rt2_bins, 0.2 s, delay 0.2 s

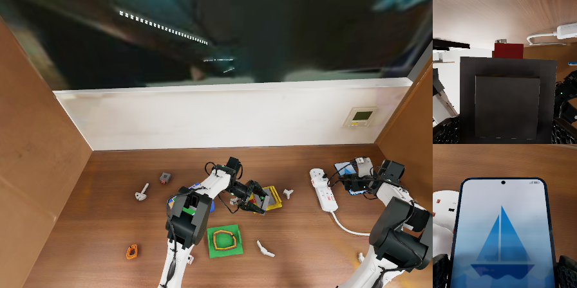R 472 -492 114, 74 1 -67, 10 -99 9, 76. L 347 -92 128, -35 -87 -35, 91 -40 10, 60. Camera -49 68 882, 69 2 -72, 0 -100 -3

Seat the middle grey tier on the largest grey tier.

0 130 123 108 132 134 129 71 129 129 127 128 129 129 115
